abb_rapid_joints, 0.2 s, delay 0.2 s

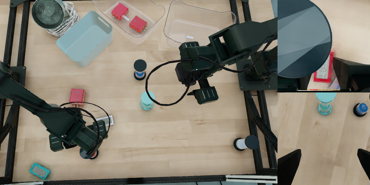R joints 15 79 65 -57 0 0, -69 -170 172, -7 33 -94, 97 23 1, 79. L joints -35 112 67 -38 6 -139, -230 181 16, -15 -4 -99, -21 98 -1, 34. Camera -308 -4 909, 27 -2 -96, -4 -100 1
T_ROB_R: MoveAbsJ [15.3,78.6,65.3,-56.9,0.4,0.1], vmax, fine, tool0;
T_ROB_R: g_MoveTo 79.0;
T_ROB_L: MoveAbsJ [-34.9,111.6,66.6,-38.0,5.7,-139.0], vmax, fine, tool0;
T_ROB_L: g_MoveTo 34.0;

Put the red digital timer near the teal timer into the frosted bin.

T_ROB_R: g_MoveTo 79.3;
T_ROB_L: MoveAbsJ [-34.0,109.9,66.6,-39.9,5.8,-138.1], vmax, fine, tool0;
T_ROB_L: g_MoveTo 0.0;
